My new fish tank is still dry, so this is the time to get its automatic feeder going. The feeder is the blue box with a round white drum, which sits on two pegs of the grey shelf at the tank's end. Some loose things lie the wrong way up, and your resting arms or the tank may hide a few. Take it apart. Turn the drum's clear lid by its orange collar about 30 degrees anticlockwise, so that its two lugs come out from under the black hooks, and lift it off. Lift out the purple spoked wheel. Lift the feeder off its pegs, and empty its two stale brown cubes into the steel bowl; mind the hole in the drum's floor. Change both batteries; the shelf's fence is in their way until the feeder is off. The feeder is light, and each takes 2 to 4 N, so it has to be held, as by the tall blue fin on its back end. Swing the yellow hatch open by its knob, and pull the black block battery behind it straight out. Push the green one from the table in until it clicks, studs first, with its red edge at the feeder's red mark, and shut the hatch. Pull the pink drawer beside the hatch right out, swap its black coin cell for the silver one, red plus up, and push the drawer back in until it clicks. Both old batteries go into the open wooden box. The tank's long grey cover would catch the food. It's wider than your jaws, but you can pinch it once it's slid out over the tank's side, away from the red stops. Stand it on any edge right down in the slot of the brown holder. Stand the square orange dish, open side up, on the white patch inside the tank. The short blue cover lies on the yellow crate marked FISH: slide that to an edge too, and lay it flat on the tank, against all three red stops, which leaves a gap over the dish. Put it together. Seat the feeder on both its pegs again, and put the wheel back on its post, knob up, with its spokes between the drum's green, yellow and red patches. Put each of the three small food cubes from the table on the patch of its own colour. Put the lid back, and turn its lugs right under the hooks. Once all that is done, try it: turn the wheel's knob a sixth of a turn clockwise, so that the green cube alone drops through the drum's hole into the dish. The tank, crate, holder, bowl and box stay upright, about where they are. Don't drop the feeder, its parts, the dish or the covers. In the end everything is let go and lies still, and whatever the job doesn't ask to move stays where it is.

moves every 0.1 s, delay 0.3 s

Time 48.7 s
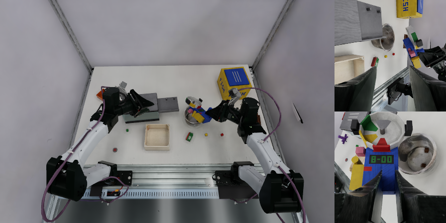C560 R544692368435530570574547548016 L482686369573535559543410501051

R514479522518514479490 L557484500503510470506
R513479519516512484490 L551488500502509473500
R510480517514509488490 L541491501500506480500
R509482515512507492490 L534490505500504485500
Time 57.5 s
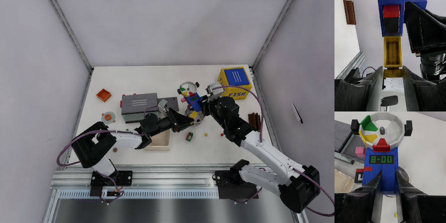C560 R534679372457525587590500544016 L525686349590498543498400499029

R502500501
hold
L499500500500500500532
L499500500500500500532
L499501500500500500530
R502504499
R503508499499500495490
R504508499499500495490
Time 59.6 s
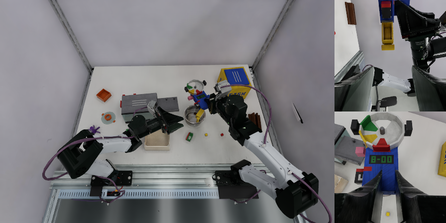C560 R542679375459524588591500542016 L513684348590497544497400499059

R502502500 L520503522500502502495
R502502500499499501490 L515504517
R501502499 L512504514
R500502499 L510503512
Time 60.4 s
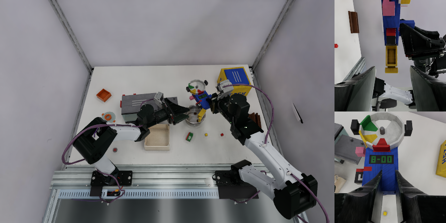C560 R544679376459524588591500542016 L521685361590499545499400501053

R499502499 L508504509
R499502499 L507503509
L506503508
L505504507
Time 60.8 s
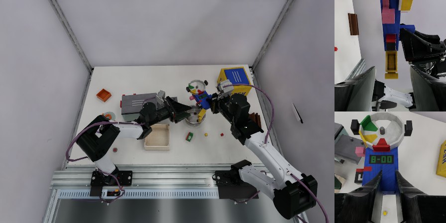C560 R544680376458525588590500543016 L523686363590499545499400501053

L504505505
L503505504
L502505503
L502504503
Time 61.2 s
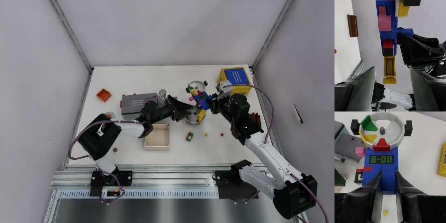C560 R544680375458525587590501544016 L524685364590499545499400500053

L502504503
L502504503
L502503502
L501502500
hold
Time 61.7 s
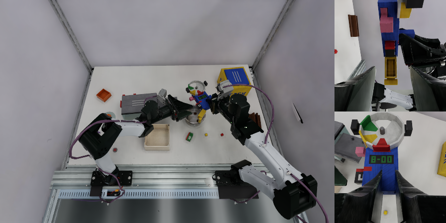C560 R544680375458525587590501544016 L524686365590500544500400501053

hold
hold
R495499498500501500490
R491499495500503500490
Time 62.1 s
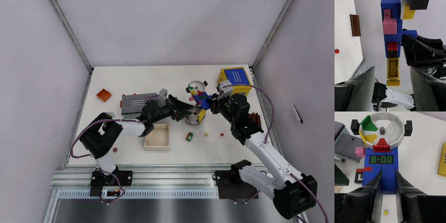C560 R544680375458525587590501544016 L525687365590501543501400501053

R485499492
R483499491
R487500493
R495501497500503500490
R497501498500503500490
R496500498
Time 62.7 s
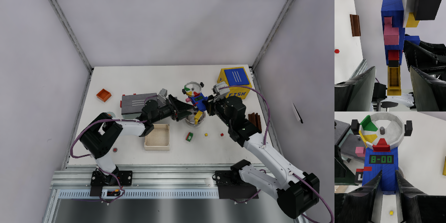C560 R539680373457525587590502544016 L525687365590501543501400501053

R492500496
R492500496
R493500497500500499490
R494500498
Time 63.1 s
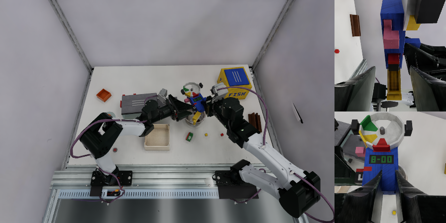C560 R537680372458525587590502543016 L525687365590501543501400501053

R495500499
R496501499
R497501500
hold
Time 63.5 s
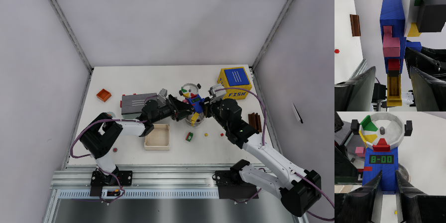C560 R535680371457524587590502544016 L525687365590501543501400501053

hold
hold
hold
hold
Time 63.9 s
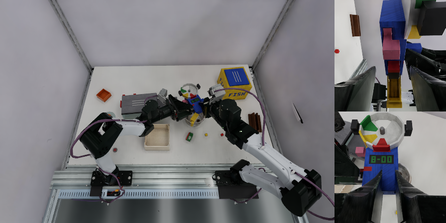C560 R535680370457524587590502544016 L525687365590501543501400501053

hold
hold
R500498500
R500497500
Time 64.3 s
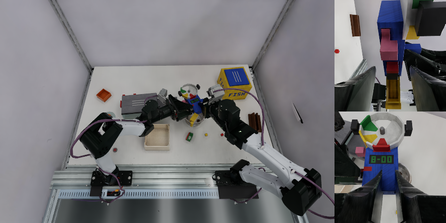C560 R534681370458525587590501543016 L525687365590501543501400501053

R500497500
R500497500 L500499500501500500460
R500497500 L500499500501500500460
R500497500 L500500500501500500460
L500498500501500500483
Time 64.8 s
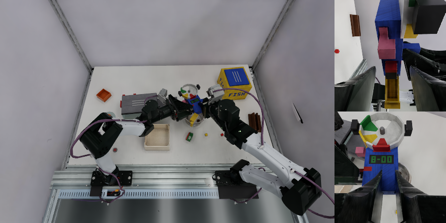C560 R534681370458525587590501543016 L525687365590501543501400501047

L500498500501500500484
L500499500501500500484
R503499501500501500490
R506499502500502500490
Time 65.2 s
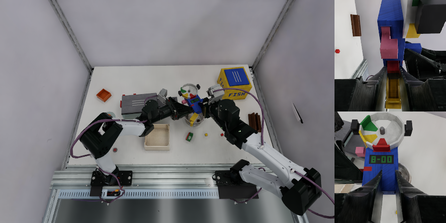C560 R534680370458525587590501543016 L525687365590501543501400501017

R506499502
R508499503500503501490
R510499504500505501490
R512499504500505500490
R513499504501506500490
R512499504501506500490
R512499504501506499490
R512499504501505499490
